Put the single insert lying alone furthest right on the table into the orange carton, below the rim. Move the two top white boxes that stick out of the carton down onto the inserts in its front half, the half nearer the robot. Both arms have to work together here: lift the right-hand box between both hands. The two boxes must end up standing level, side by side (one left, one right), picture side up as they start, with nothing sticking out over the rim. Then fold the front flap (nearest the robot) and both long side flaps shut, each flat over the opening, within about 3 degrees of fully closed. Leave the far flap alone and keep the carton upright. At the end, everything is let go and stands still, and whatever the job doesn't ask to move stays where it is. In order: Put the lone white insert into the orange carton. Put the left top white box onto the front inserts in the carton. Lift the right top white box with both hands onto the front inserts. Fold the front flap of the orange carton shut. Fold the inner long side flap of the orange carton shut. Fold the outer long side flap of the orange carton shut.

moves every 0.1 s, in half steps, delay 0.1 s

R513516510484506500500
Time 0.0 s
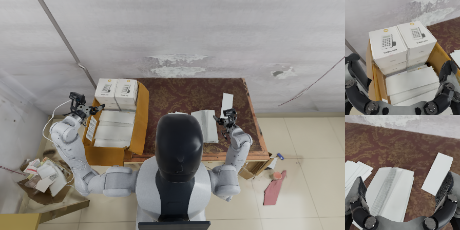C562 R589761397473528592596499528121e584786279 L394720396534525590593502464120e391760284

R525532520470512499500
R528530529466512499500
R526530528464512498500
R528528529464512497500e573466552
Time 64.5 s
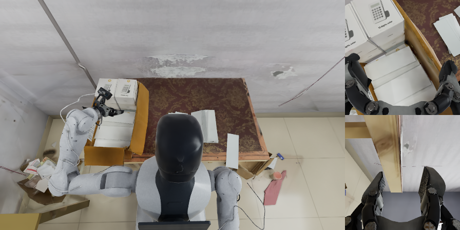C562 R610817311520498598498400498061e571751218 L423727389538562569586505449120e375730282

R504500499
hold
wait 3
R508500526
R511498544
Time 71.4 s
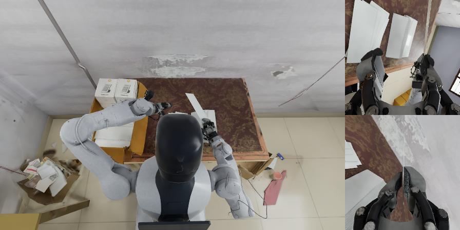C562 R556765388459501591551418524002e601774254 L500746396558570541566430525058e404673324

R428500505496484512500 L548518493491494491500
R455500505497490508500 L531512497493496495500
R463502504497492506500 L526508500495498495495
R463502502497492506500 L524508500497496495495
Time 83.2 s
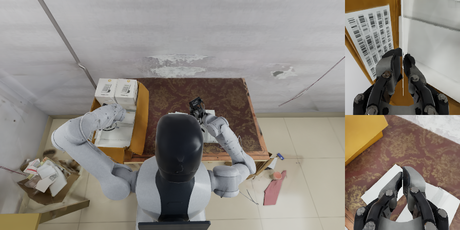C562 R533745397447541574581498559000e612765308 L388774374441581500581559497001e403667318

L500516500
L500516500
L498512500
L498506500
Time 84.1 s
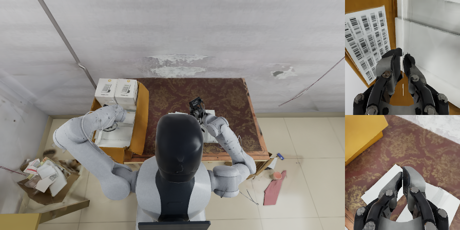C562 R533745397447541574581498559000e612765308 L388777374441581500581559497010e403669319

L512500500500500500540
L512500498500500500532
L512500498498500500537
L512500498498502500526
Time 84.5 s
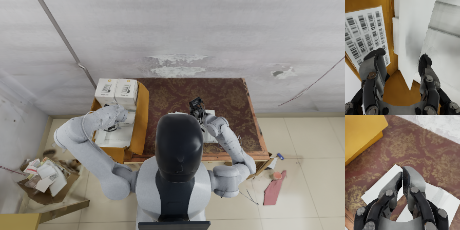C562 R533745397447541574581498559000e612765308 L390777374441581500581559497067e404668319

L525456498502502498511
L537412498504500499500
L526404512521500493493e498450431
L511422518534500487493
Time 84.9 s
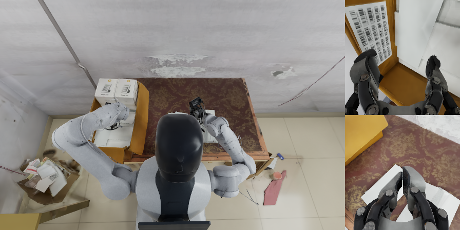C562 R533745397447541574581498559000e612765308 L396764375444582505582557500076e403664312

L496442512537498485489
L494452511537500485492
L492456511535500485488
L492456513535498485491
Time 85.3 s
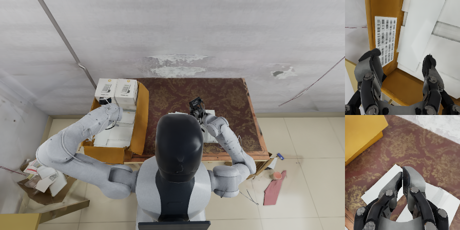C562 R533745397447541574581498559000e612765308 L395753378452584527588546514063e395663296

L491456519537498483487
L494458525537498483491
L494462542535498485486e474530460
L495464556532500487490e479528481
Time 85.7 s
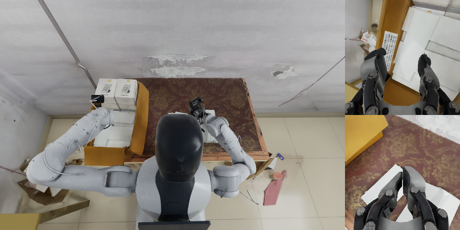C562 R533745397447541574581498559000e612765308 L393744385461579548592530525047e387669284

L494476538522500491494
L498488542513500494491
L499492561511500496492
L499492573511500496495
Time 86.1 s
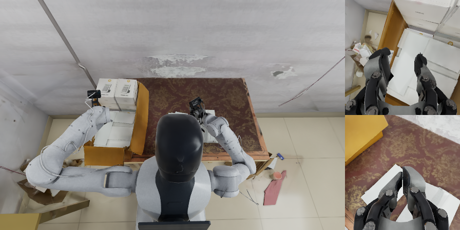C562 R533745397447541574581498559000e612765308 L393740395465573558593522529035e385673285

L499496544507500497500e509494534
L499496546505500497492
L498494562507500497492
L499494573509498497495
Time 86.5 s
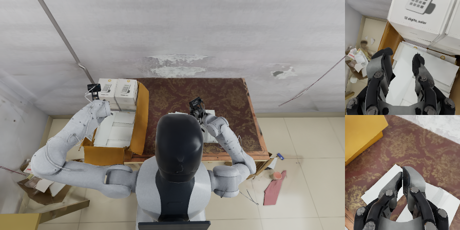C562 R533745397447541574581498559000e612765308 L392739407467571562594517530028e386673293

L501498545
L501498547507500497492
L500494563509502495492
L499494573509500497495
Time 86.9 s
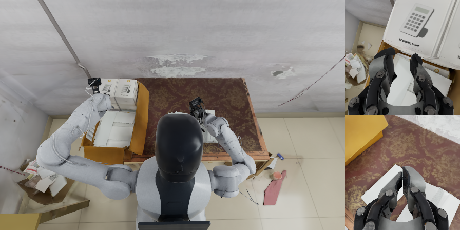C562 R533745397447541574581498559000e612765308 L392738418468568566594513531020e388673302

L501496547
L501498547506500499492
L502494563509502495492
L501494573509500495495
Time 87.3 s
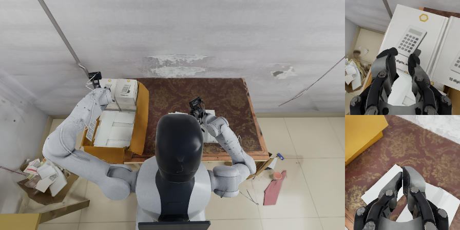C562 R533745397447541574581498559000e612765308 L392736430470565570594510532013e391675310

L499496546
L501498549506500499495
L502494563509500497495
L503494573509500497500
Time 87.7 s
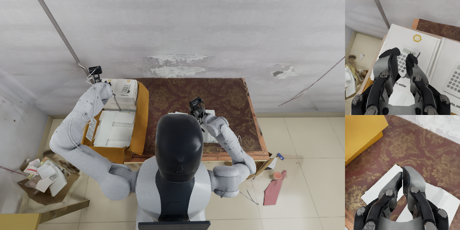C562 R533745397447541574581498559000e612765308 L392735442471562573594506533006e395677318

L501496547
L501504547504500499500
L502506563507500497500
L504508569507500497500
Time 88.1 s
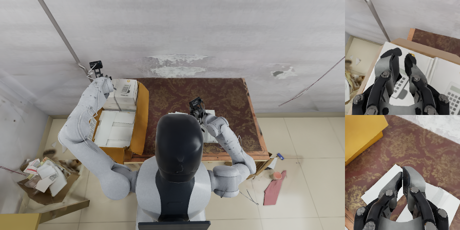C562 R533745397447541574581498559000e612765308 L392735454472559576594503533005e401681327

L502518567504500499494
L504526565502500500494
L505530557
L503530545
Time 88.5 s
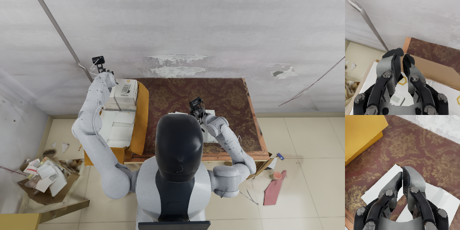C562 R533745397447541574581498559000e612765308 L393739467472557577594501533000e409688337

L501528533
L502526525
L505522521
L506514515
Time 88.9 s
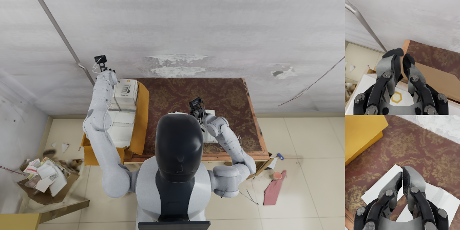C562 R533745397447541574581498559000e612765308 L392744472472557577594501534000e415696343

L505514507
L503514505
L504516503
L506514503
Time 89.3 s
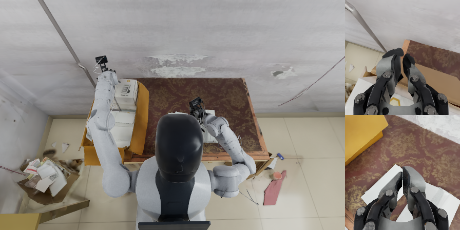C562 R533745397447541574581498559000e612765308 L392747473471558577594501534000e417699344

L506514503
L506512503
L506508503
L506502503
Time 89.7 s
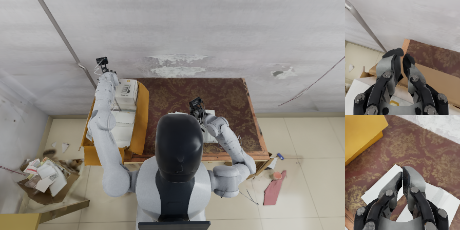C562 R533745397447541574581498559000e612765308 L392749474471558577594502534000e418700345

L506500501
L506498501
L504500501
hold
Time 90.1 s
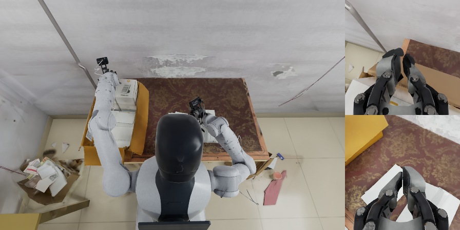C562 R533745397447541574581498559000e612765308 L393749474472558577594501534000e418700345

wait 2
L502502488492502497500
L501504478485500494500
L496504473484500496500
L492504472484500496500
L492506471483500495500
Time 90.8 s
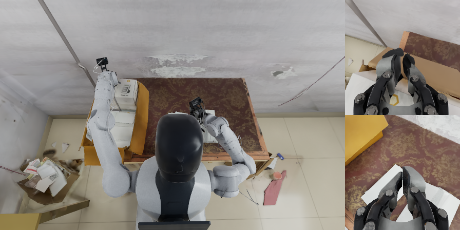C562 R533745397447541574581498559000e612765308 L394750469475567570595501533000e417698344

L492506471483498495500
L492506471484498496500
L492506471484500496500
L494480489490502500514
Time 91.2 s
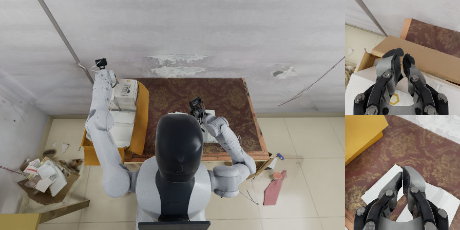C562 R533745397447541574581498559000e612765308 L393752463478576561595501532000e417696344

L493454509499504508507
L495436503505514521514
L495436483506520529509
L495446465508522529519
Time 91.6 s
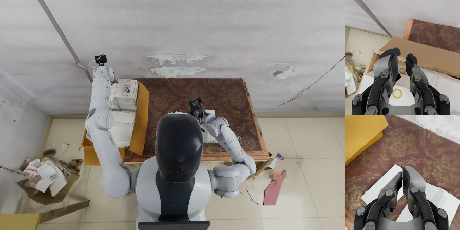C562 R533745397447541574581498559000e612765308 L393741463474572564596513524015e416690341

L497464455506524529513
L498484447504524529520
L496492445506522529514
L497498441506522529520
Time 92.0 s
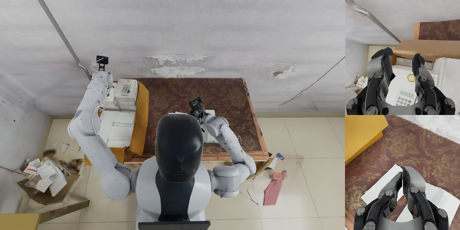C562 R533745397447541574581498559000e612765308 L392735454471562573594533509038e407677329

L497500441506522529513
L497500441506522529520
L497502441504522529514
L495500441504522529520
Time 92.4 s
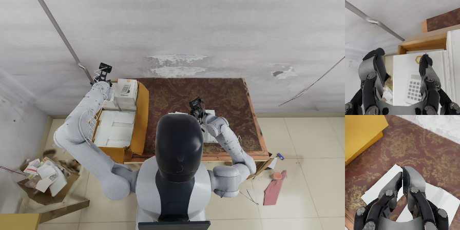C562 R533745397447541574581498559000e612765308 L392735442471552580585553496062e400670317

L495500441506522529514
L495500441506522529520
L495502441506522527514e474492443
L495500441506522527520e476492444
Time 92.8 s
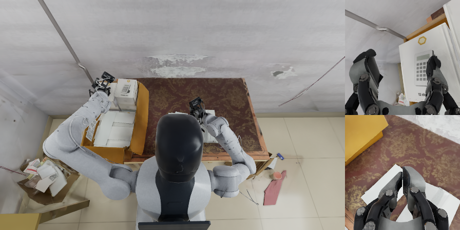C562 R533745397447541574581498559000e612765308 L392733431474542587569571486086e397666307

L495504441506522527513
L496506445506522529518
L494514448504520529512
L496524457504522529514
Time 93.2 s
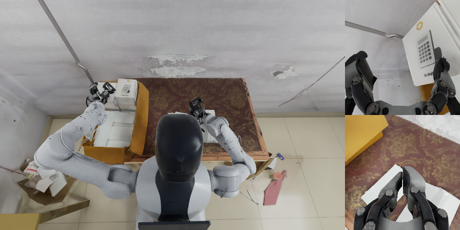C562 R533745397447541574581498559000e612765308 L392734420481533593549585480108e394664300

L496532461506522529508
L494550471506520529508
L497566479504522529500
L498576488502520527500e484538538
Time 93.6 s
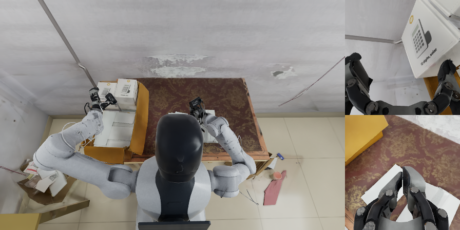C562 R533745397447541574581498559000e612765308 L392741415492524597525594479119e394666301

L493570495501516522500e480542535
L494560499502512516500
L498534500501506508500
L500530498501506508500
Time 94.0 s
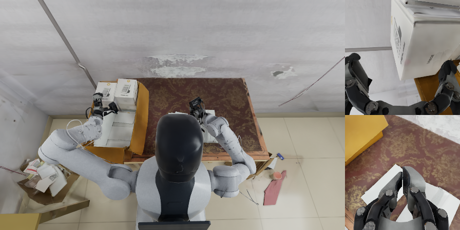C562 R533745397447541574581498559000e612765308 L391753414497522597511597478119e392672307

L500526500502508510500e481528503
L498532500501506508500e476532498
L496522499501504504500
L500518500501504506500
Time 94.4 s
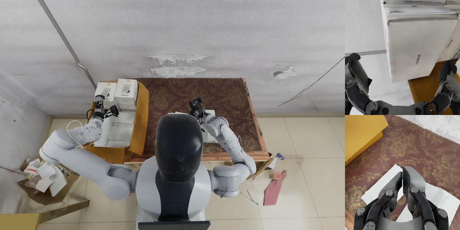C562 R533745397447541574581498559000e612765308 L392757415501521598504598479119e389676309

L500518500501504506500
L500518500501504506500e477526488
L498516500501504506500e473530480
L494512499
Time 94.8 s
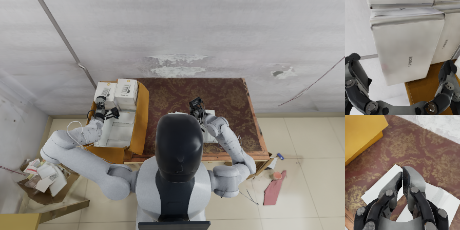C562 R533745397447541574581498559000e612765308 L392760415503520598499598480119e388679309

L498506502
hold
hold
hold
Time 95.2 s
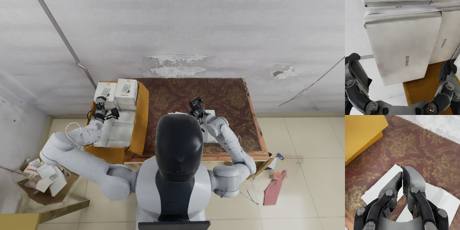C562 R533745397447541574581498559000e612765308 L392761415503520598499598480119e386682308

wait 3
L500502510
L501504518
L501506518500502500500e487522494
L502506514e483524489
L497502510
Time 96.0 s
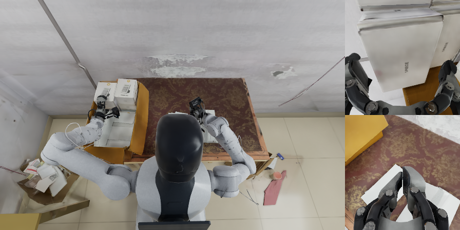C562 R533745397447541574581498559000e612765308 L392762418504520598498598480119e385684309

L502500512
L502502514
L502500514e491516495
L502500510e488516488
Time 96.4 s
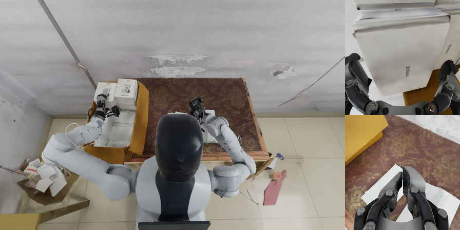C562 R533745397447541574581498559000e612765308 L392762421504520598498598480119e384686308

L497500504500500498460
L500500500500500500460
L500502500500500500460
L502500500500500500460
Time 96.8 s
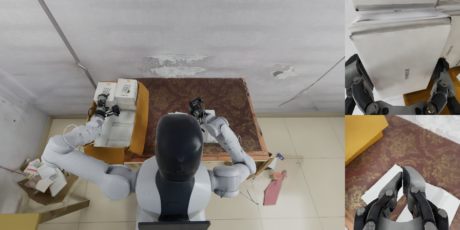C562 R533745397447541574581498559000e612765308 L392762421504519598499598481101e383688307

L502500500500500500460
L502500500500500500460
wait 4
L500482486
L498466471
